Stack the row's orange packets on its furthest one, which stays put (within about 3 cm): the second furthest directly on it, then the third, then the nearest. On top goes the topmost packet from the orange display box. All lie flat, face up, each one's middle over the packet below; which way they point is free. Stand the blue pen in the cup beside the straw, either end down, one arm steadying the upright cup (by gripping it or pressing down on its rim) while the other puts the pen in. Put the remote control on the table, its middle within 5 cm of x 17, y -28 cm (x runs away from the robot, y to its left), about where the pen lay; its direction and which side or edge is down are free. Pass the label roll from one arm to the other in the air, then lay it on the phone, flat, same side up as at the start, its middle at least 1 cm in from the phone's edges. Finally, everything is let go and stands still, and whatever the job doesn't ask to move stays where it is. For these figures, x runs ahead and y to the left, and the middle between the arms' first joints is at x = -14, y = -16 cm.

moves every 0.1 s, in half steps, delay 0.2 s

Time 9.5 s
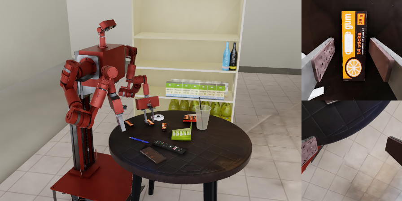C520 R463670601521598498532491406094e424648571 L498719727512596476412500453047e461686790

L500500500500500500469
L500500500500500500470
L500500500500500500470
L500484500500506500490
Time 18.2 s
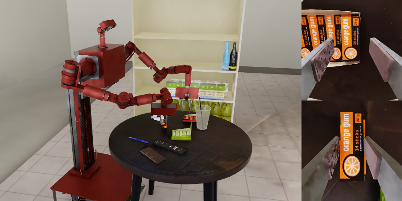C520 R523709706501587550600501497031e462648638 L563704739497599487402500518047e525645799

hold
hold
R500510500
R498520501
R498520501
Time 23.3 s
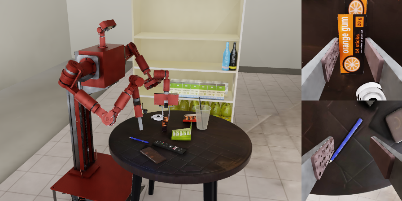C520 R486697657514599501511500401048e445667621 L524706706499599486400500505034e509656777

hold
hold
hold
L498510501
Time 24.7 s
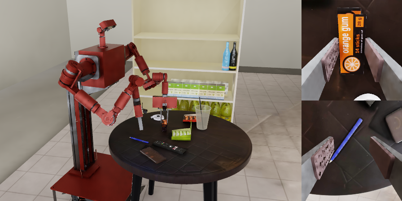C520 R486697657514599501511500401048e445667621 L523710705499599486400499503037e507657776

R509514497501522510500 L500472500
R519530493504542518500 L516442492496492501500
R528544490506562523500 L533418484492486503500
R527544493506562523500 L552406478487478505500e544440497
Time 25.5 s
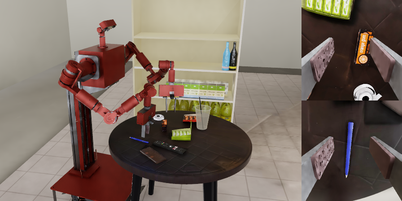C520 R493709653491600504452499412048e447666627 L538684700498597474402494482048e517642775

L605446516484470508500e539448533
L608454524483470506500e537452538
L610458529483470506500
L610472536482468509500
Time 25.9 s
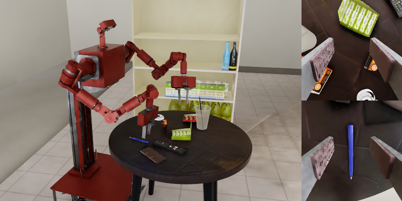C520 R494709654490599505448499414048e448665628 L560671703501592461409484461048e524633780

L613484543482466509500
L602510555482466509500
L590530562482468509500
L567546559486472507500
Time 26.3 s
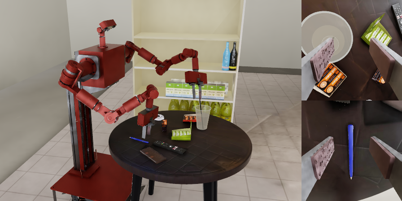C520 R494709654490599505448499414048e448665628 L584667711507585449422472443048e528629788

L545548550487478507500
L527536535491486505500
L513522519496492501500
L505512509
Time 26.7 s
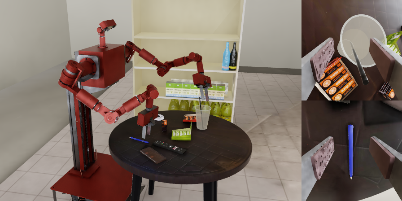C520 R494709654490599505448499414048e448665628 L595677722512581442435463434048e529634796

L501504502
hold
hold
R506510498500500500479 L505514490501500502480
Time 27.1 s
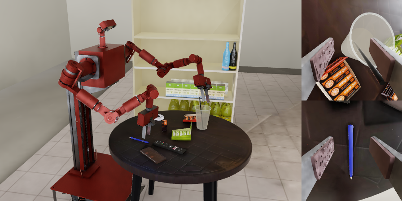C520 R494709654490599505448499414048e448665628 L595678723513580442435463434048e529635797

R511520496500500500479 L510526481501500502480
R516530492500500500492 L510526480500500500493
R520540491 L505526479
R513536493 L504524482
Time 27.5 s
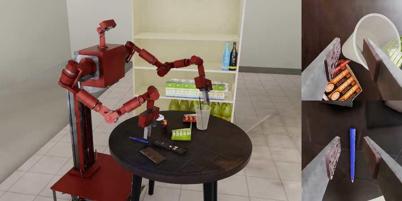C520 R496713653491599506448500414029e447666628 L598682721513580442436462433030e529634795

R504528499 L503520484
R502524499 L500508489
R500520500
R500510500
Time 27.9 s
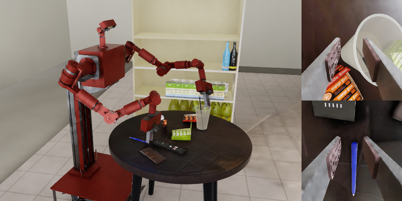C520 R499719652491599506448500414029e447666627 L598686717513580442436462433029e528632792

hold
hold
hold
R500500500500498500472 L500500500500500500478
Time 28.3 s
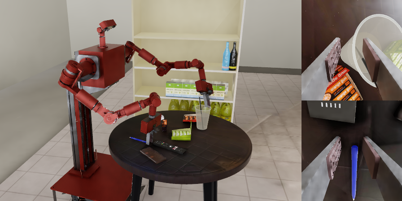C520 R499720652491599506448500414029e446667627 L598686717513580442436462433029e528632792

R500500500500498500472 L500500500500500500478
R498500501500500500489 L500500500500500500493
R498500501500500500493
R499500498500500500493
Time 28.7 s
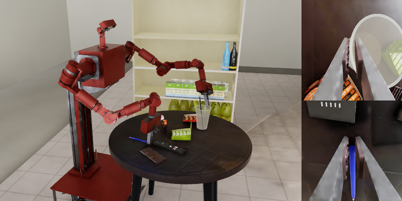C520 R499721652491599506449500414008e446667627 L598686717513580442436462433007e528632792

R500500500500500500493
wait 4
R500484500
R500468500
R508436506499496492493
R519404510499494485493
R537394521498488469493
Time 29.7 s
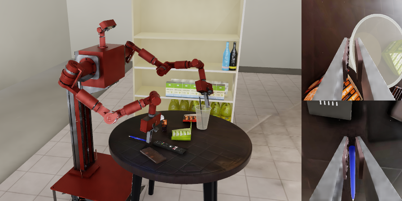C520 R499714652493600504450500414008e448665627 L598686717513580442436462433007e528632792

R554390532497482456493
R559394536498480452493
R562394538497480450493
R568400542498480452493
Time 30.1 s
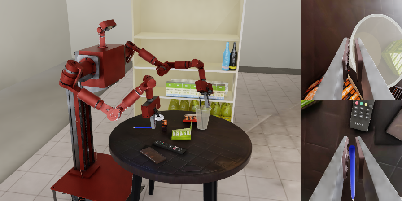C520 R509691658521598504461512408008e452660628 L598686717513580442436462433007e528632792

R573408546498480452493
R579414551498480452493
R584420553496480453493
R588424556496480453493
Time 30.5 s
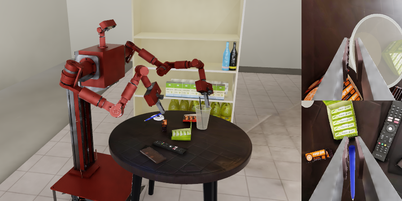C520 R525670668554584509483521404008e455657629 L598686717513580442436462433007e528632792

R588426558498478452493
R588426558498478452493e494510513
R588428556498480452493e493510515
R586434559498482452493
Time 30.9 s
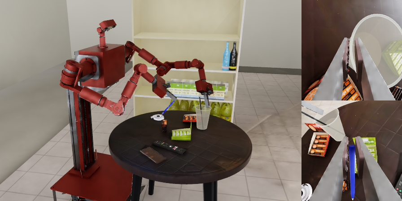C520 R545653680579559517507519402008e456656630 L598686717513580442436462433007e528632792

R589434560498480452493
R597454564497478450493
R602476566497478448493
R586500559497482456493
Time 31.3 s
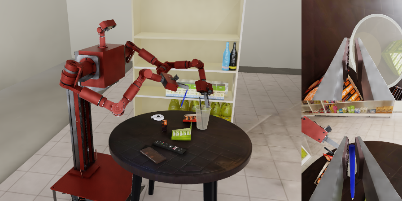C520 R565640694591527530528511405008e456657631 L598686717513580442436462433007e528632792

R570512549500484464493e512486515
R545514533500490477493e511486513
R526510519500496487493
R512502511500498494494
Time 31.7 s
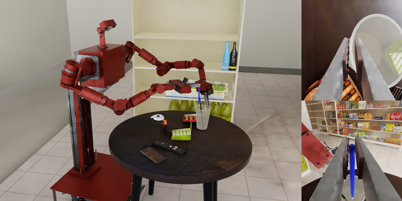C520 R581643703592504540540501408008e457656632 L598686717513580442436462433007e528632792

R501498504
hold
hold
R500514500
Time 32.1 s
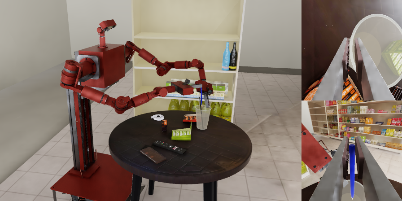C520 R582643705591501541541499409008e458654633 L598686717513580442436462433007e528632792

R500528500
R502556499
R500582500
R498590501
R500594500
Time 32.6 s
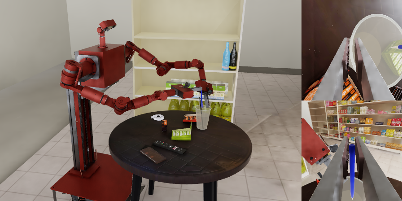C520 R583653705591500541541499409008e457656634 L598686717513580442436462433007e528632792

R499586503
R499576503
R499556503
R499540503
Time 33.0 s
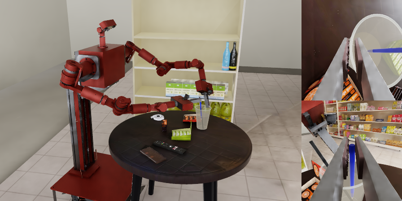C520 R583672704591500541541499409008e455658638 L598686717513580442436462433007e528632792

R501532502
R499524503
R499510503
hold
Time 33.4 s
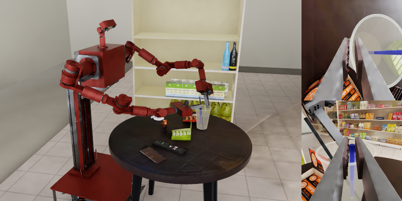C520 R582679705591501541541500409008e455658642 L598686717513580442436462433007e528632792

hold
hold
R500502500500500500518
R500500500500498500518
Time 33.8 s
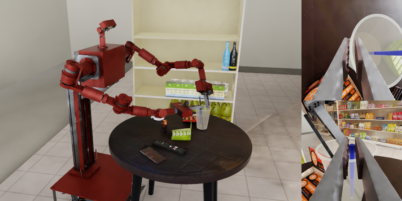C520 R582680705591500541541500409008e455658643 L598686717513580442436462433007e528632792

R500500500500500500508
hold
hold
hold
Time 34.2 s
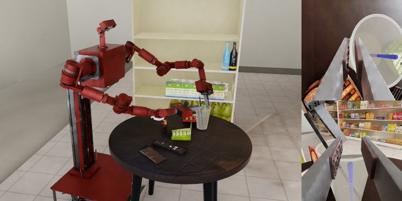C520 R582680705591500541541499409025e455657643 L598686717513580442436462433007e528632792

hold
hold
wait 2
R487498494500500500506 L500500500500500500540
R475496488500500500506 L500500500500500500540
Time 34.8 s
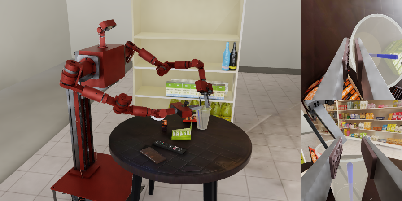C520 R582680705591500541541499409025e454659641 L598686717513580442436462433007e528632792

R451492475 L500500500500500500540
R432494462 L500500500500500500540
R428500451 L497488510500500500536
R430502451501502504500 L496476518500500500517
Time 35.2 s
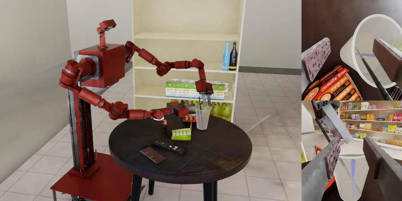C520 R572678701591500542542499409031e445668634 L598686717513580442436462433077e529632792

R437518435502518529500 L492458530
R445538415504534554500 L490442537
R446546407509538562500e438526594 L475422532511500502500
R445550405508540565500e489498565 L461404522518502504500
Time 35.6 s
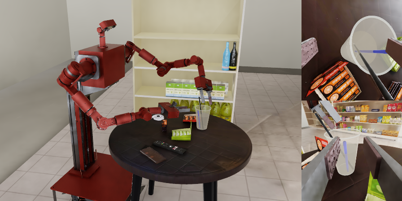C520 R559681688594519530529507405031e430678633 L597677722513580442435462434094e529633795

R449544403504540564500 L430452523522502503500
R448542406505538562500 L401514531522500503500
R446540413507538561500e573458496 L391552534521502505500
R448542406505540562500e589448469 L395564533521502505500e463580498
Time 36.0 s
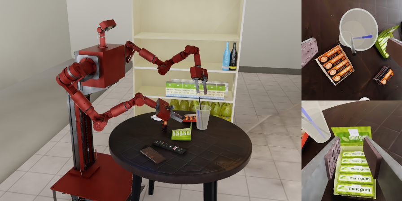C520 R547692667579561506493518402031e430677646 L581667728510589455436471429094e529634797

R450536407502538561500 L397566532521500505500e460578495
R447536410505536562500 L395564533521500505500
R457528426505532551500e570436458 L395564533520502503500
R465522436504528543500e558442454 L395564533520502503500
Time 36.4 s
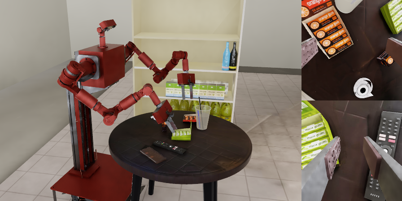C520 R535701647541591490458510410031e446666642 L559681736507595470437480425094e521651798

R478514455502516529500 L392564531519502506500
R489506474501510515500 L394562531519502506500
R494504489500504506500 L394562531521502505500
L395564533520500503500
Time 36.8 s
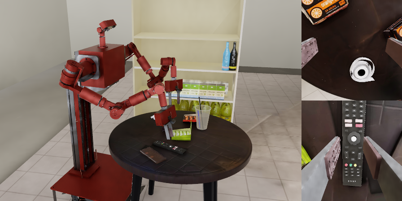C520 R530704637519597488444500417031e455657637 L537694743503599484437490423094e511663798

L410554527516500503500e444548496
L423544523514502504500e452538496
Re502498489 L448530514510502503500
Re504498486 L469518509507500502500
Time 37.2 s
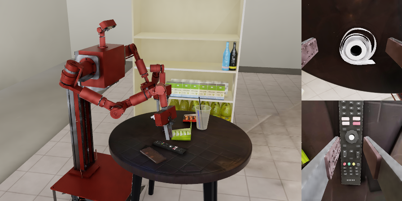C520 R529704637518598488443500418031e456656636 L517706749501600497437498422094e502672798

L485508505
L496502499
hold
hold
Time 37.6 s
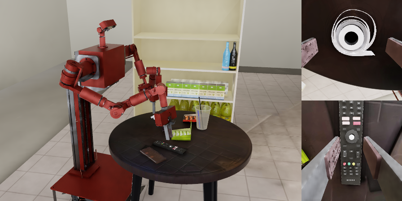C520 R529705637518598488444500417031e456656635 L513708750500600500437500422094e498675798

R500512500500500500536 L500518500
R502522499500500500536 L497536499
R502528499500500500520 L498544501
R502532499 L500542500
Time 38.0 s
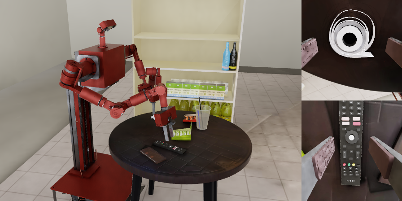C520 R530706637518598488444500417066e455657635 L513712750500600500437500422094e497676799

R502534499 L500534500
R502534499 L498528501
R500532500 L498516501e481510500
R500532500 L501504502e483508493
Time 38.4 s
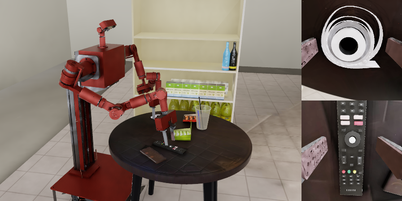C520 R530713637518598488444500417067e454658635 L513719750500600500438500422094e495678802

R500528500e498504488 L500500500
R498524501e497504486
R500512500
hold
